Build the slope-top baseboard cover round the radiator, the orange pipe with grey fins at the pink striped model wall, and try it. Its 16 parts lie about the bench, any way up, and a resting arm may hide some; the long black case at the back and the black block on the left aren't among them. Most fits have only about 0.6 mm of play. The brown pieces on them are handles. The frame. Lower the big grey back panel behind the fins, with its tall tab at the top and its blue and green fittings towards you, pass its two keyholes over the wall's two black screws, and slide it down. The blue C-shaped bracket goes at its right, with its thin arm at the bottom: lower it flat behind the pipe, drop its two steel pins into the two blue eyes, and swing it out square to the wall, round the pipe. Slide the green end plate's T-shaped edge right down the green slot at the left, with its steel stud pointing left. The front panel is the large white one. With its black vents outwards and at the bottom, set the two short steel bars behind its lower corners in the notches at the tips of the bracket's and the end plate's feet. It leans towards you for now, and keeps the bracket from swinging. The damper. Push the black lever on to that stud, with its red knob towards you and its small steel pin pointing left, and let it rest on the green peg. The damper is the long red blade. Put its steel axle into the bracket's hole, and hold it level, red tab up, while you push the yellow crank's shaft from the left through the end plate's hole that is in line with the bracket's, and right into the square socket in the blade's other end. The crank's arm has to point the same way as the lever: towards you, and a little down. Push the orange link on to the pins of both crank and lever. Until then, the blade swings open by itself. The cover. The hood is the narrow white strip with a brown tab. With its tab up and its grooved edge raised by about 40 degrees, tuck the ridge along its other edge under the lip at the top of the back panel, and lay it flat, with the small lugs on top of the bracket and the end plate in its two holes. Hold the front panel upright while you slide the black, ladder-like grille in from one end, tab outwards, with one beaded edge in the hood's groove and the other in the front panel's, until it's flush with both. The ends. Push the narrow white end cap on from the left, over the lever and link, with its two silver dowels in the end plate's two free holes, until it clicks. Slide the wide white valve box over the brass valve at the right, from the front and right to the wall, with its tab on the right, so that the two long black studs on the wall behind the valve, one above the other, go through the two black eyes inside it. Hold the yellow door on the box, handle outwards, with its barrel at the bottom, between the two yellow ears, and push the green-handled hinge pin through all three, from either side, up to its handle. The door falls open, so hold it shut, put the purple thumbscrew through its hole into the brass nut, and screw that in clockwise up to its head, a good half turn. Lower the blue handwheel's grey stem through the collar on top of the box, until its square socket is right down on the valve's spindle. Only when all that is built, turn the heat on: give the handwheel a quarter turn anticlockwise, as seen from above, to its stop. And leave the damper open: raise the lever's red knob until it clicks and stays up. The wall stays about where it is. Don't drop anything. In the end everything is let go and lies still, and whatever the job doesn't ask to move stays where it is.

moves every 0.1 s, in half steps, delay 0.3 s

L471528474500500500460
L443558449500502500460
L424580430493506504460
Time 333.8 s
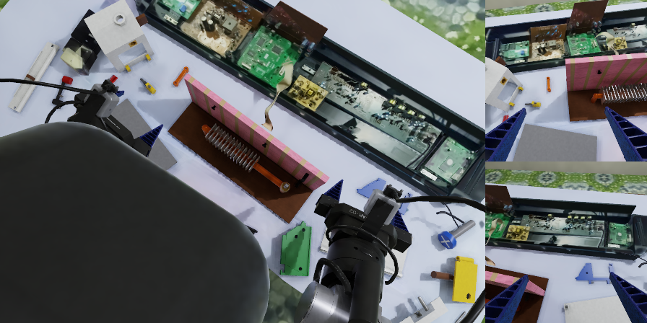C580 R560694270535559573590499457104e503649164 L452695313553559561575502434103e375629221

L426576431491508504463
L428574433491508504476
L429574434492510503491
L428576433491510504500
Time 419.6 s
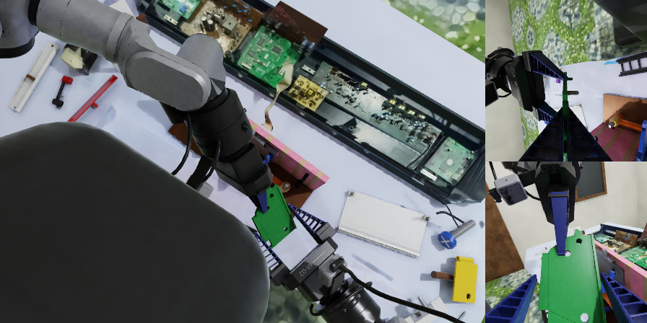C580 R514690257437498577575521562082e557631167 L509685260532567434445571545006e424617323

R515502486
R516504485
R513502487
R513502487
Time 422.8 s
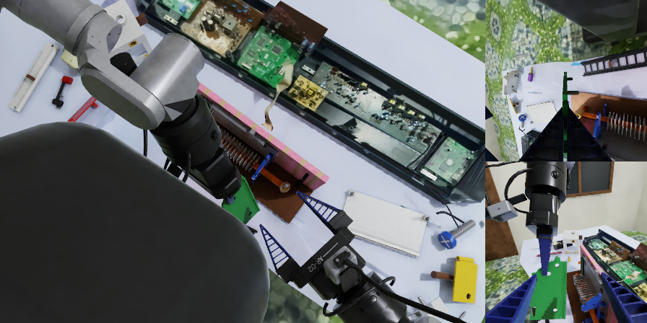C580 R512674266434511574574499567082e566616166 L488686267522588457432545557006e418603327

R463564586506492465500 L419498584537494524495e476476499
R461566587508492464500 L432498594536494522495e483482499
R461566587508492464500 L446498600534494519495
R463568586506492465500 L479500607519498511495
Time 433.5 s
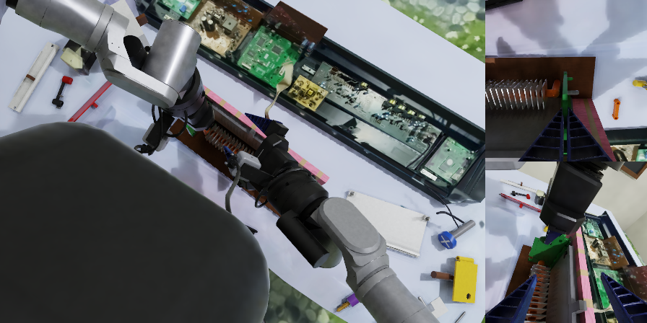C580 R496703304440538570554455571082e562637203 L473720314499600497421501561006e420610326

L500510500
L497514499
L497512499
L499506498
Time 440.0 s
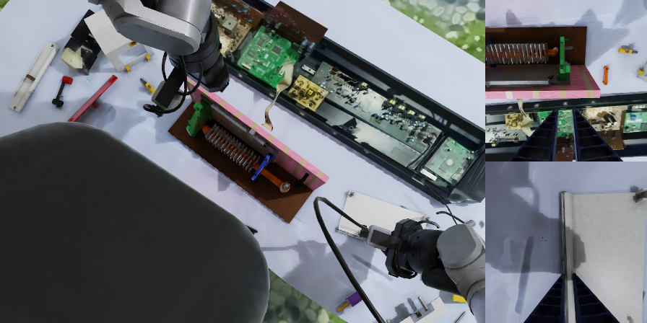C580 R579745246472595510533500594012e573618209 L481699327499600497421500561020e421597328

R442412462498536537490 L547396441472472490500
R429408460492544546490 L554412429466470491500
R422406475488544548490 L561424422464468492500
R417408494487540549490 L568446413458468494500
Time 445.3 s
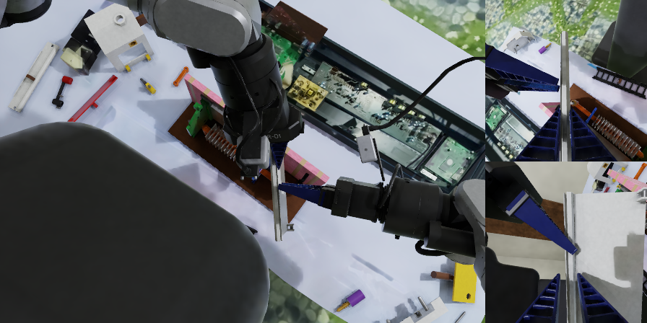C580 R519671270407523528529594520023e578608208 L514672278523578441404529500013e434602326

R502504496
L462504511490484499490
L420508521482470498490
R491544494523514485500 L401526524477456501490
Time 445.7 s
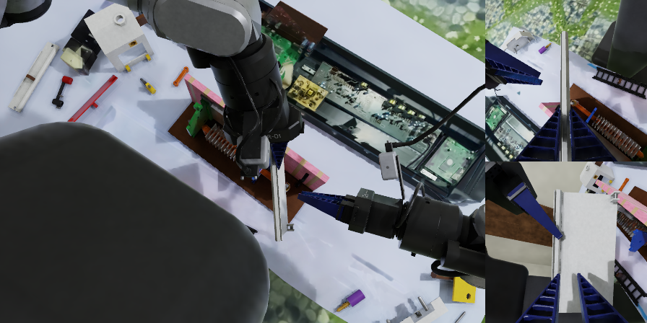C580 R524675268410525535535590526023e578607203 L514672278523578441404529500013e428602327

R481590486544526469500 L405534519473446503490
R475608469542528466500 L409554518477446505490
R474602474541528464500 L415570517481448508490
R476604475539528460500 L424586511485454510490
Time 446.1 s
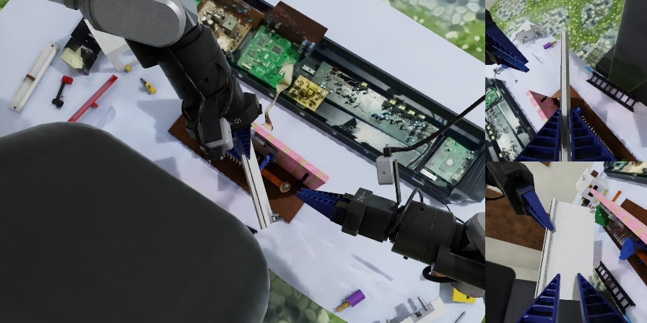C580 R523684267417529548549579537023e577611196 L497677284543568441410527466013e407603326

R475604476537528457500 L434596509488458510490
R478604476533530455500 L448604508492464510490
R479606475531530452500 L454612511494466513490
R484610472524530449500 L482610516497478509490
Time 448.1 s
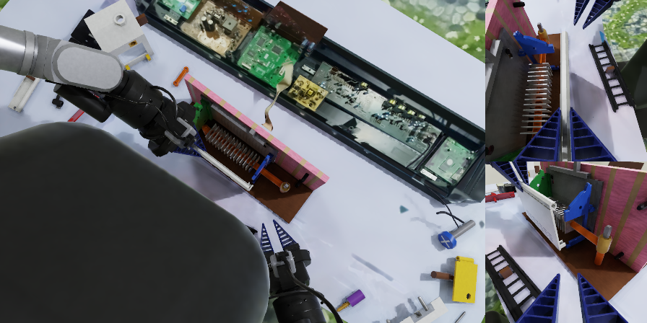C580 R514731258472533590595498531023e535644163 L480718294562568460439510422013e390622314

hold
L498500501
L497498502502500499490
L497498502
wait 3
L502500503
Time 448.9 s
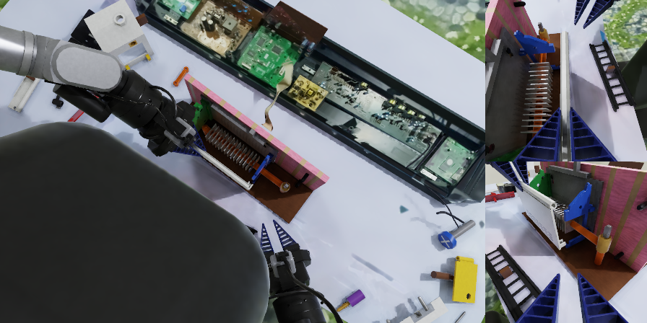C580 R514731258472533590595498531023e535644163 L480718294562568460439510422013e390622314

L504500507
L505500508
L507500507
L507500507
L507500507
L505500508
L505500508
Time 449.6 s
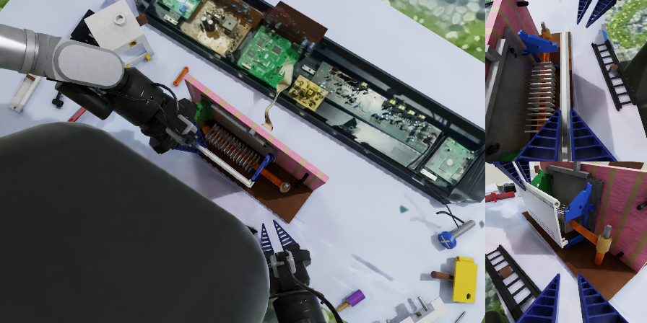C580 R514731258472533590595498531023e535644163 L481718296562568460439510422013e391622314

L507500507
L507498507
L506498506
L502500503
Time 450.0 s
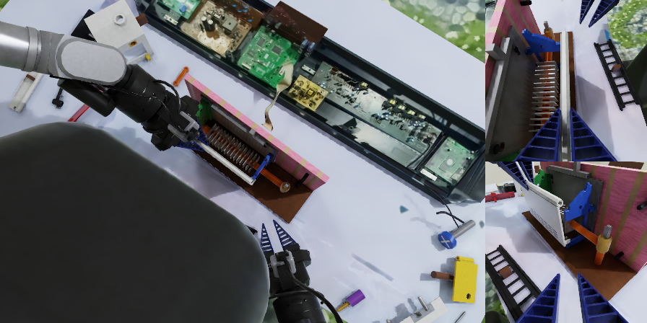C580 R514731258472533590595498531023e535644163 L482718297562568460439510422013e392623314

L502500503
L502500503
L502500503
L502500503
L502500503
L502500503
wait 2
L500500500
L499500498
L498500497
L494500494
L497500492
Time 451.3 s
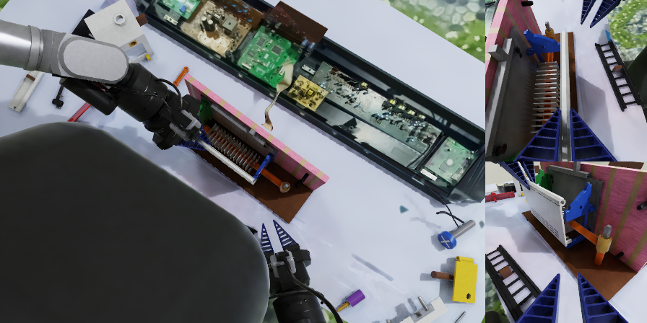C580 R514731258472533590595498531023e535644163 L482718297562568460439510422013e392623315

L499500491
L499500491
L497500492
L497500492
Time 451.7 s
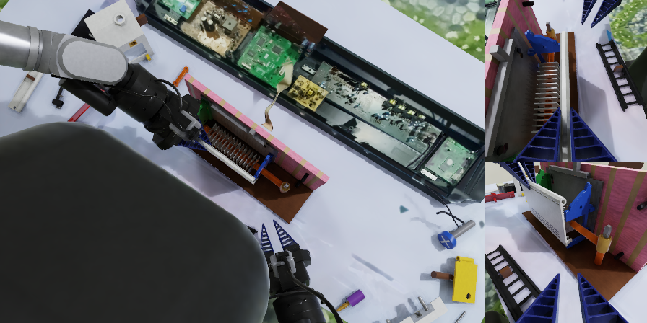C580 R514731258472533590595498531023e535644163 L482718297562568461439511422013e392623315

L497500492
L497502492
L496502493
L496500493
L496500493
L496502493
L497500492
L497500492
L497500492
L496502493
L496502493
L497502495
L497500495
L497500495
L498500494
L498500494
L497500495
L496500493
L496500493
L497502495
L497502495
L497502495
L498500494
L498500494
L499500491
L501500490
L499502491
L497502492
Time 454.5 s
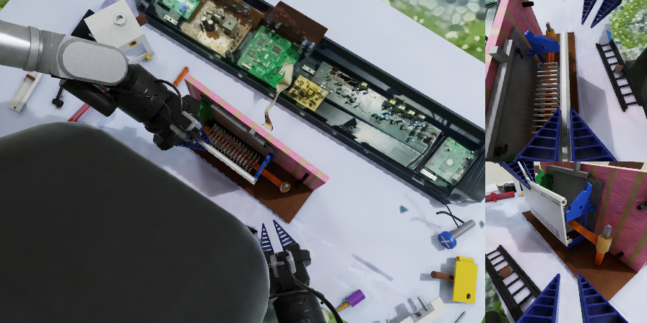C580 R514731258472533590595498531023e535644163 L483718297562568461439511422013e392622315

L497502492
L498502494
L497502495
L497502495
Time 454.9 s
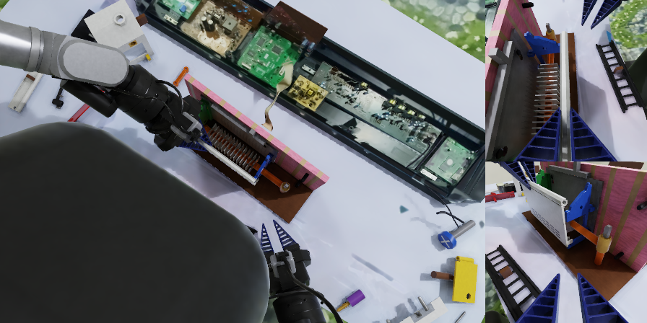C580 R514731258472533590595498531023e535644163 L483718297562568461439511422013e392623315

L497500495
L496500493
L496500493
L497502495
L497502495
L497502495
L496502493
L496502493
L497502495
L497502495
L496502493
L496500493
L497500495
L497502495
L497502495
L496502493
L496502493
L497502495
L498500494
L498500494
L497500492
L496502493
L496504493
L497506495
L497508495
L497508495
L497508495
L497508495
L497508495
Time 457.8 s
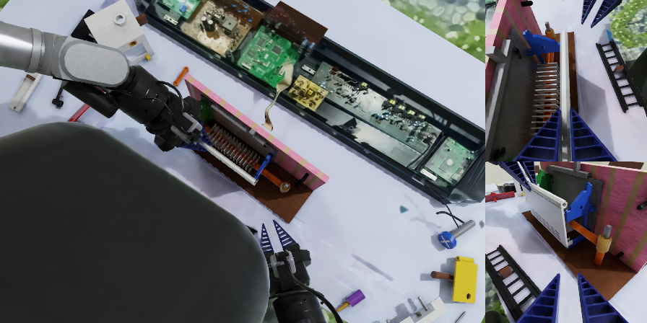C580 R514731258472533590595498531023e535644163 L483719297562568461439511422013e392623314

L497506495
L497506495
L497508495
L497506495
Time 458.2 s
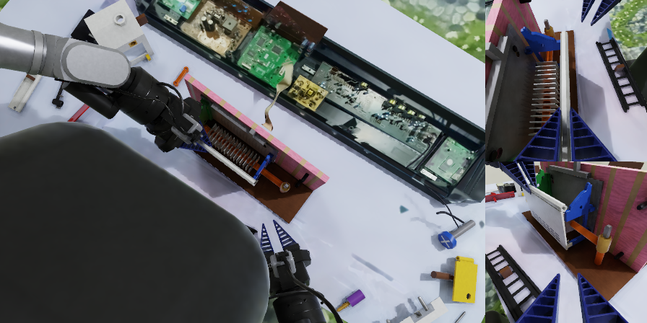C580 R514731258472533590595498531023e535644163 L483720297562568461439511422013e393624314

L497504495
L500500500
hold
hold
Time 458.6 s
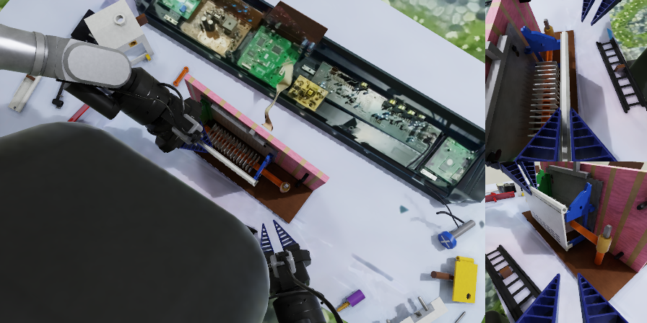C580 R514731258472533590595498531023e535644163 L483721297562568461439511422013e393625314

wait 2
L496502493504500495490
L492502491507500493490
L492500491507500493490
L493500493507502496490
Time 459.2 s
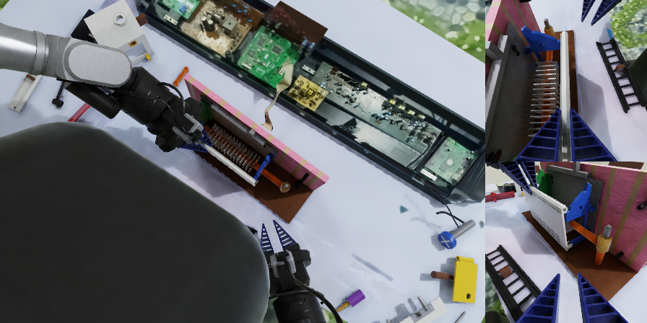C580 R514731258472533590595498531023e535644163 L483721296563567461439512422013e392625313

L492502491507500496490
L492502491507500493490
L491502489509500492490
L493502493505500497490
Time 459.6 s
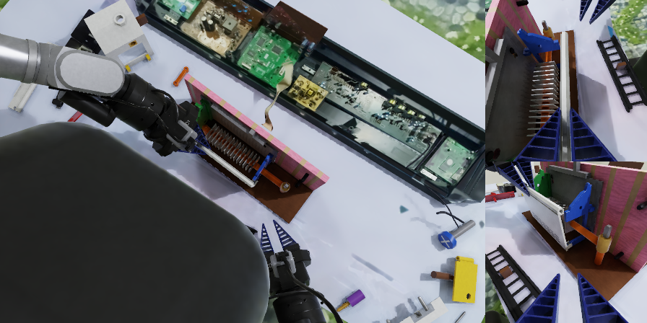C580 R514731258472533590595498531023e535644163 L482721295566567465439520423013e389626311

L497500495
L498500497
L498500497
L498500497
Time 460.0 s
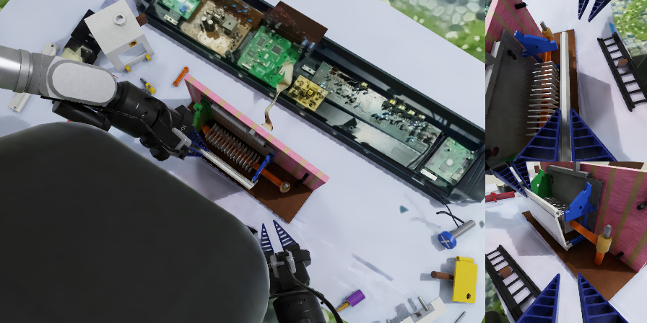C580 R514731258472533590595498531023e535644163 L481721295568566468440525424013e387626309

L498500497
L498500497
L498500497
hold
hold
L499500498500500500523
L499500498500500500523
L499500498500500500518
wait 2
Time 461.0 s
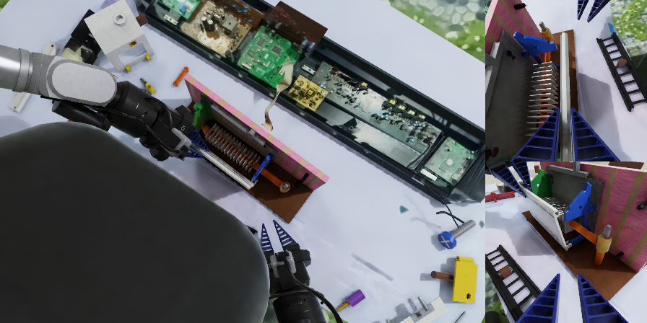C580 R514731258472533590595498531023e535644163 L481721294568566468440525424032e387626310

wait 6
L480482510
L463464520
L459456539506490494500
L461454547511480488500
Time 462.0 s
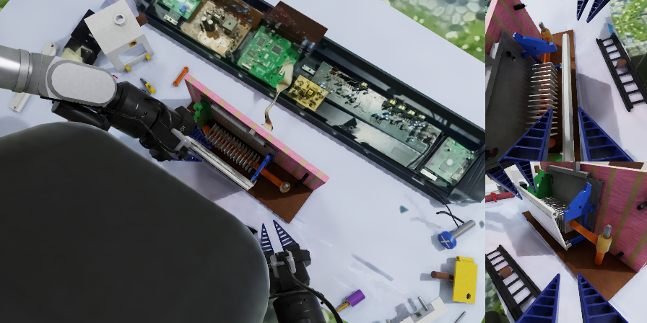C580 R514731258472533590595498531023e535644163 L479720294568566467440524424034e384624309

L448464567523462487511
L439470583533448488511
L417480578535446503506
L405486574533446517500
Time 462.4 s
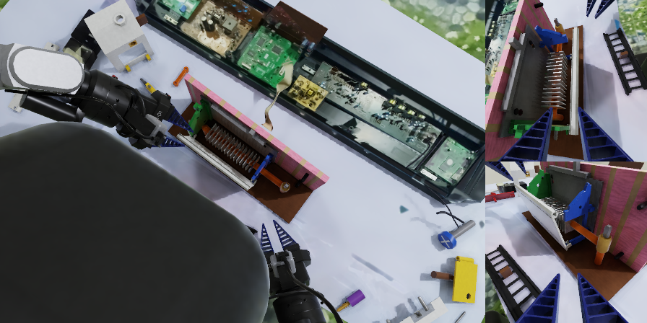C580 R514731258472533590595498531023e535644163 L470711306576564486454536419039e373617303

L401496560526454529500
L395506547520458537500
L393512541512464547500
L391518535506468553500
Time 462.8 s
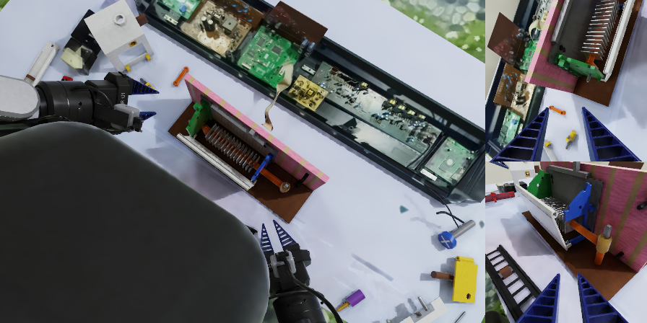C580 R514731258472533590595498531023e535644163 L450709323565569531482554418044e364609297

L396524532499476558500e516508518
L395532523492480560500e521524517
L405536519486484559500
L406542513480486561500
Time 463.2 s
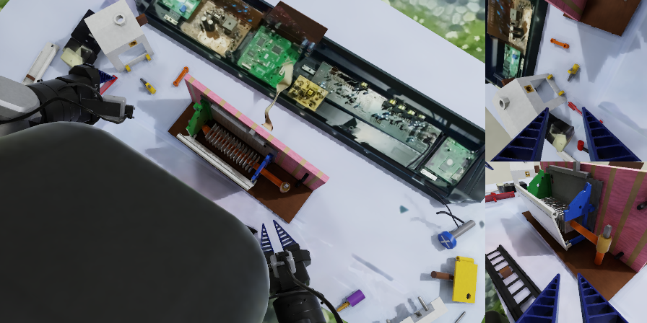C580 R514731258472533590595498531023e535644163 L424714330523586546480550416044e367606303

L413550506472490559500
L418556499465494556500
L427570505474496541500
L433586510482498528500
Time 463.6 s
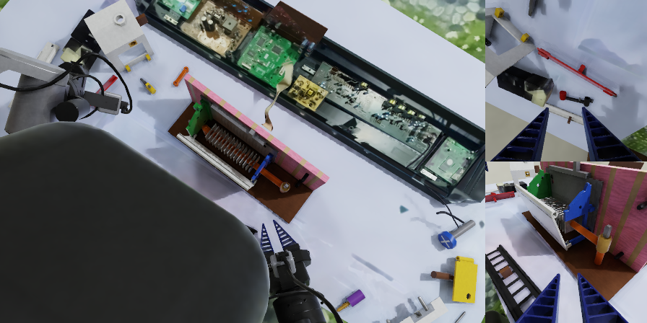C580 R514731258472533590595498531023e535644163 L403723331477592531471524407044e375614307

L458554506491498515500
L487514506
L504500502
L504500499
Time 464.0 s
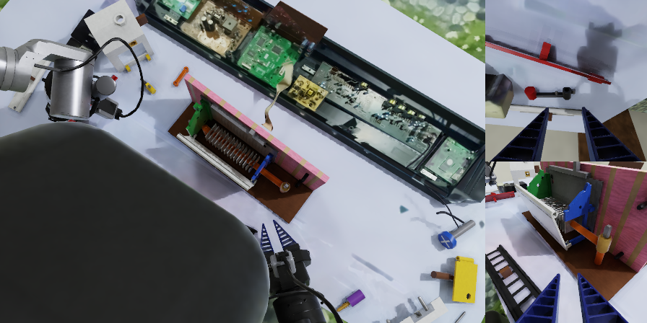C580 R514731258472533590595498531023e535644163 L390737331456588516470503405044e384624309

L504500499
L504500499
L504500499
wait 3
L501504502
L497508502
L495510503
L494508502
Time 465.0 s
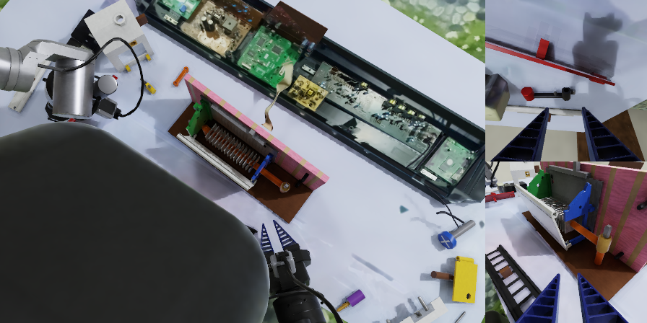C580 R514731258472533590595498531023e535644163 L391737332456588516470503405044e385625309

L494510502
L492510503
L491510501
L491508501
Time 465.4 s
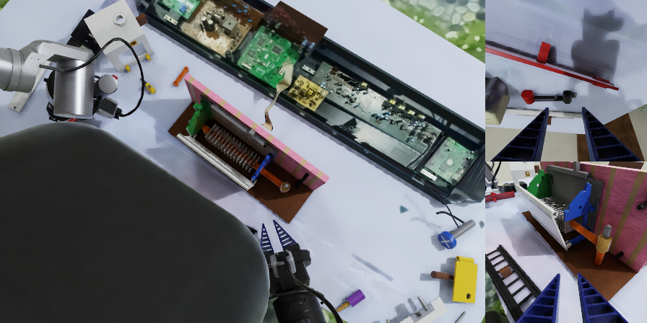C580 R514731258472533590595498531023e535644163 L390739332457589517470503405044e385626308

L491510501
L491510501
L491510501498502501500
L493508500
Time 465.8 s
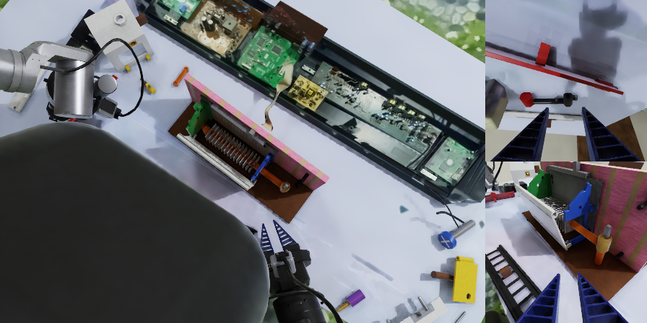C580 R514731258472533590595498531023e535644163 L389741333457589517470503405044e386627308

L493508500
L493510500
L491510501
L491508501
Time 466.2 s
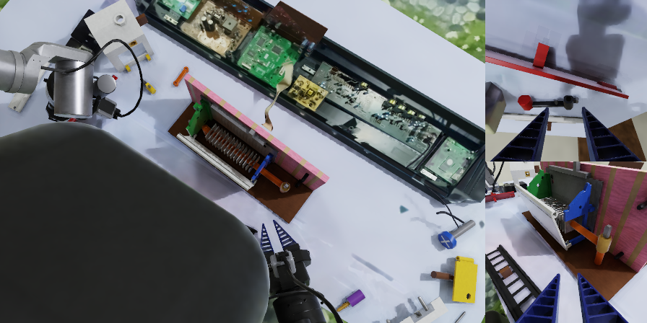C580 R514731258472533590595498531023e535644163 L389742333457589516469503405044e386628308

L491510501
L493510500
L491510501
L491508501
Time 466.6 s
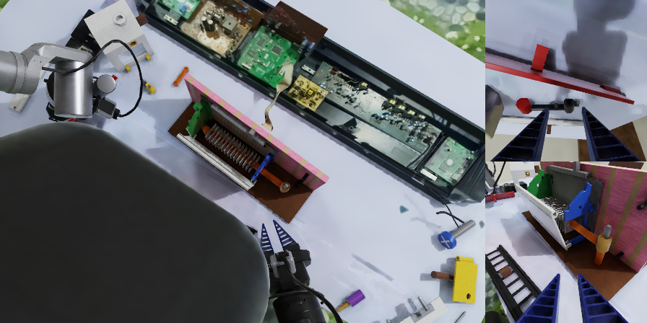C580 R514731258472533590595498531023e535644163 L388744334457589516470503405044e387629307

L492508498
L494510499
L494508499
L493506500
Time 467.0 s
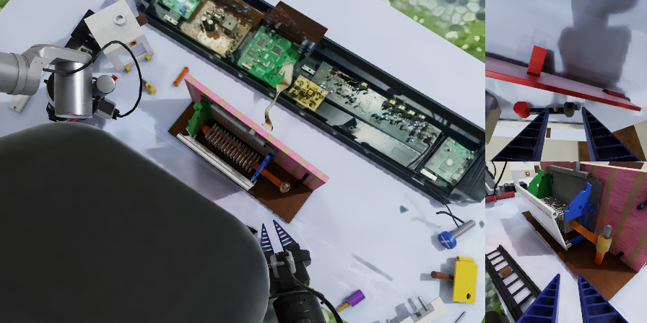C580 R514731258472533590595498531023e535644163 L387746334457589516470503405044e387630307

L494508499
L500500500
L500500500
hold
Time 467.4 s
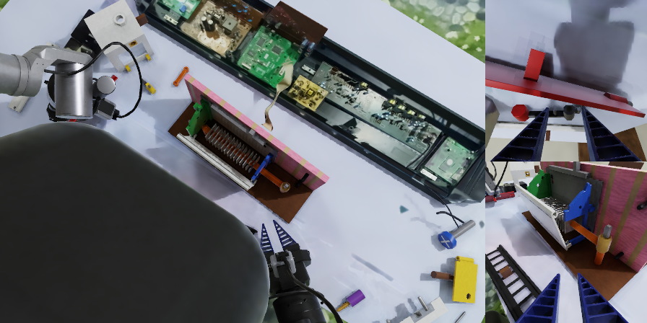C580 R514731258472533590595498531023e535644163 L387746334456588516469502405045e388631307

hold
L498500501500500500460
L498500501500500500460
L498500501500500500467
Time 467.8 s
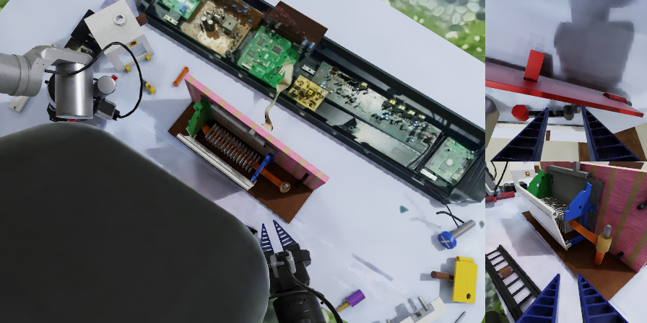C580 R514731258472533590595498531023e535644163 L387746334456588516469502405045e388631307

L498500501500500500468
L498500501500500500468
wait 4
R481462519500488493500 L500470500500498500490
R463424538501476483500 L501440497502496499490
R443412559503470479500 L516438480502470484490
R433422565501468480500 L529448457502446470490
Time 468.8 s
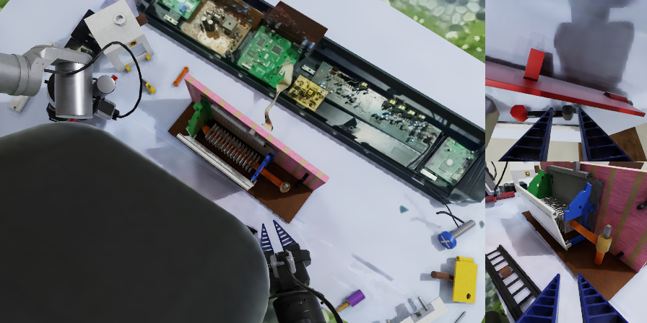C580 R513729259470535589594496534023e537643163 L386744334456588516470502405034e386628307

R426436574501468480500 L539454460504438469490
R423450576503468479500 L545462459502436470490
R420464578503466479500 L553468468500434471490
R420474578502464477500 L554470470498434475490
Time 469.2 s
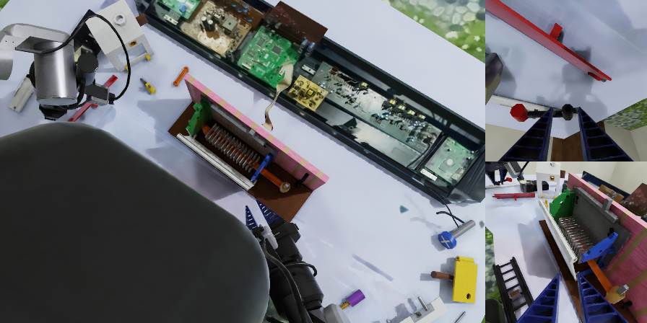C580 R501715271458542580583482553023e548639169 L390732328467594504504506400034e378618308

R418482580501458473500 L563474476498434475490
R420488578501454468500 L566480476496434476490e482494483
R456496546501472480500 L569484481494434480490e486506483
R490498514502492492500e499496524 L575488483494432480490
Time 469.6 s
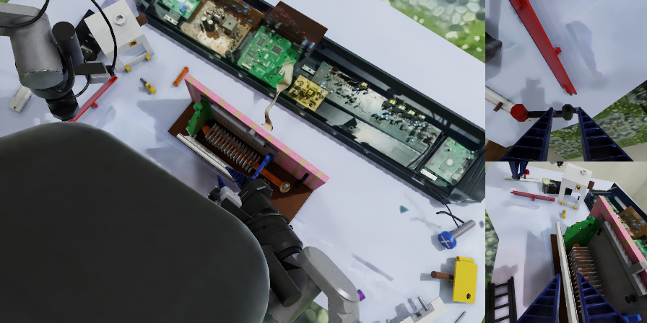C580 R484710287446550568563470572023e557640191 L403726321488599492553500415034e373612307

R504506495e497504492 L578492488492432481490
L576494489488434482490
L579500496488432482490
L577502500486432483490
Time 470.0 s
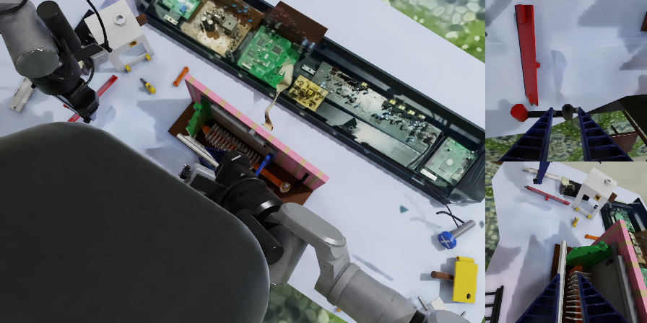C580 R479710293443555562550464578023e560638208 L418724317508599486587486452034e371612304

L578506502485432484490
L579508508483432485490
L579510511482434483490
L575512516480434484490e512554471
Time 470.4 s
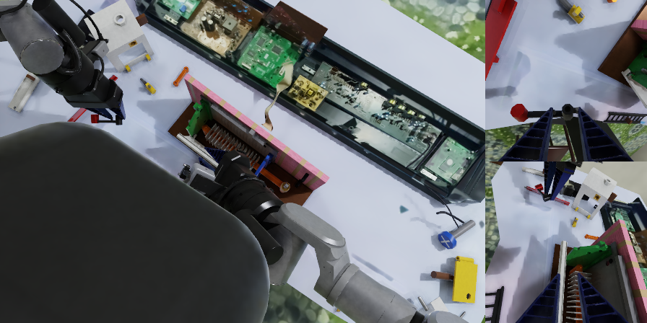C580 R479709293443555562550464578023e560638208 L434724318528595486596472503034e371618301

L570516519479434485490e518558469
L569518522477434484490
L572530508481446486490
L576544491483460489490
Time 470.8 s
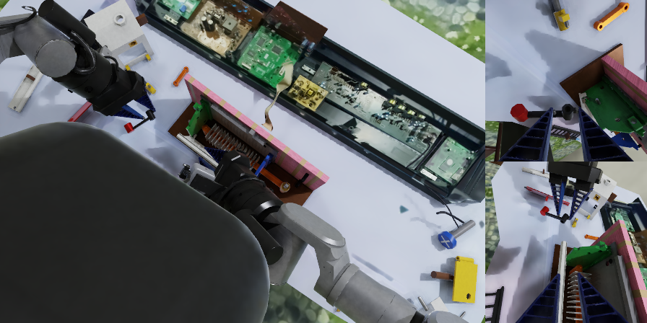C580 R479709293443555562550464578023e560638208 L451726321545589491578466552034e375628297

L545528488491480494490
L511510495
hold
hold
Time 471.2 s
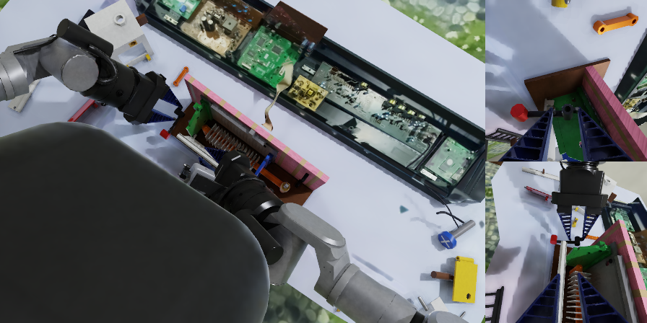C580 R479709293443555562550464578023e560638208 L464732321554584497555467576034e379637293

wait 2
L504502495498504501490
L506504491498506501490
L506504491500506500490
L501502494
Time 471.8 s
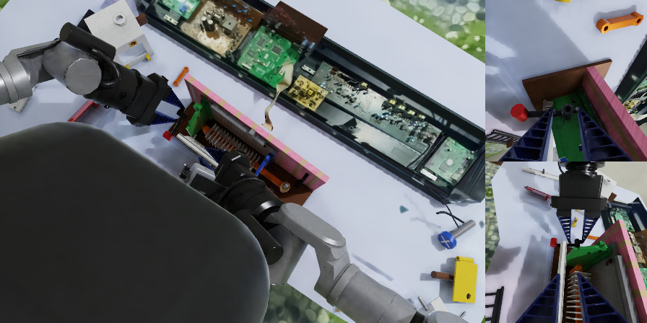C580 R479709293443555562550464578023e560638208 L464733321554584496556468576034e380638292

L499500496
hold
hold
L499502496501502502490
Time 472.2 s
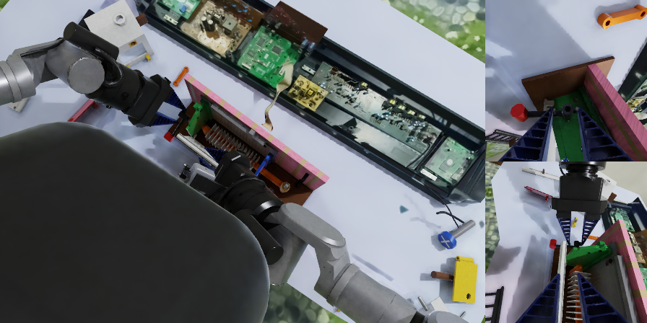C580 R479709293443555562550464578023e560638208 L465733320554584495558467575034e381638293

L498502494
L499500496
hold
hold
hold
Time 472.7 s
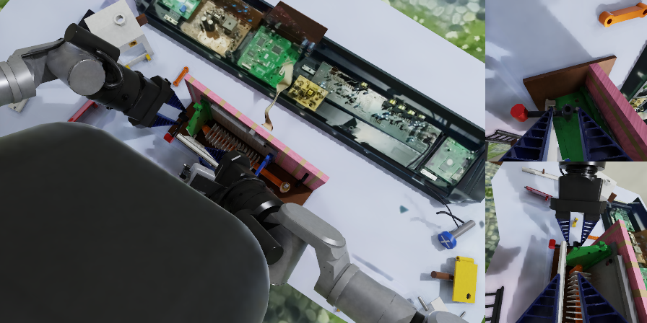C580 R479709293443555562550464578023e560638208 L465733320553585495558467574034e381638293

L502500496
L506500494
L507500493
L510498493
L512498492
L513498491
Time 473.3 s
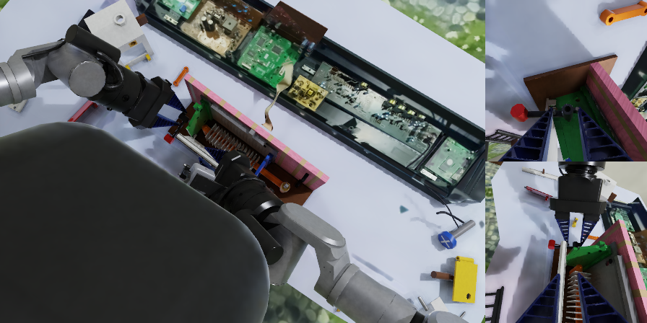C580 R479709293443555562550464578023e560638208 L465733319553585495559468574034e381638293

L512498490
L511498491
L511498491
L511498491
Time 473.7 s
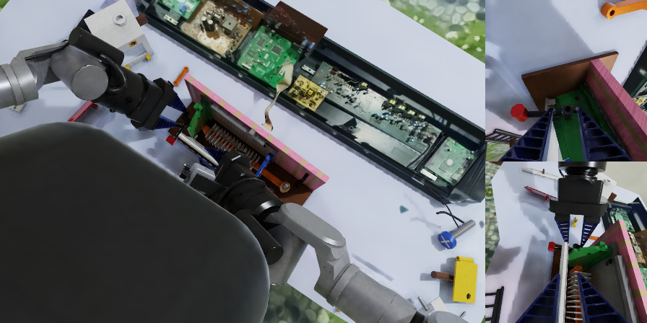C580 R479709293443555562550464578023e560638208 L467733318553585496558468574034e381639292

L512498490
L513498491
L512498492
L509498492
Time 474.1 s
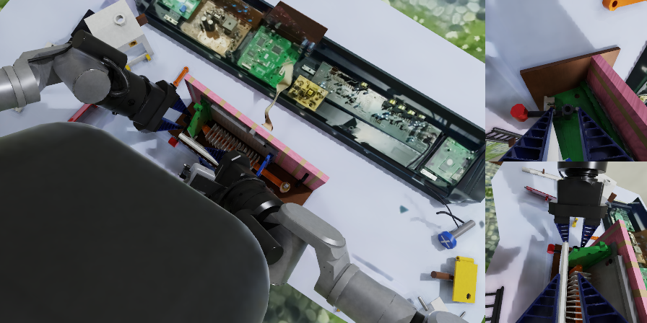C580 R479709293443555562550464578023e560638208 L468733317553585496558468574034e382639292

L509498492
L509498492
L509498492
L509498492
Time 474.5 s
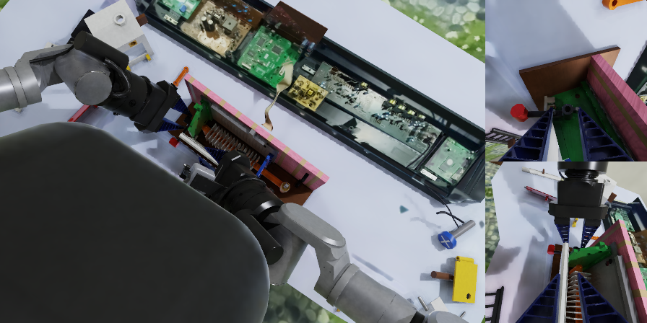C580 R479709293443555562550464578023e560638208 L468733317552585496559467574034e382639292

L509498492
L509498492
L507498493
L506498494
L507498493
L509498492
L509498492
L507498493
L507498493
L509498492
